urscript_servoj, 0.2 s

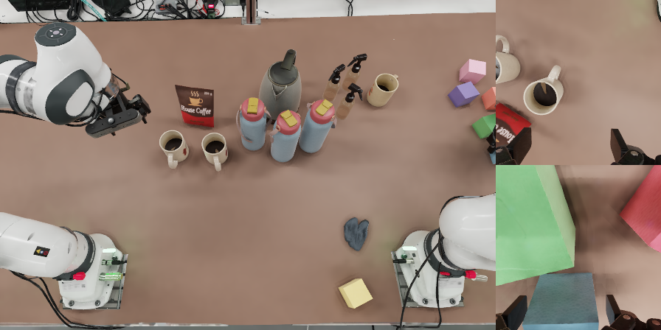R joints -24 26 -16 -125 -9 133 -31, 337 -867 23, -37 0 -93, -1 -100 0, 86. L joints -15 -31 -13 -150 -7 120 135, 332 358 263, 1 0 -100, -39 92 0, 85. Camera -89 8 1036, 36 2 -93, -1 -100 -2
servoj([-0.4145, 0.4495, -0.2769, -2.1874, -0.1493, 2.3243, -0.5473]) # right
rq_move(0) # right
servoj([-0.2618, -0.5467, -0.2213, -2.6253, -0.1284, 2.0982, 2.3484]) # left
rq_move(3) # left

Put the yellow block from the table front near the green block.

servoj([-0.4036, 0.3949, -0.2781, -2.1747, -0.1529, 2.2550, -0.5444]) # right
rq_move(0) # left
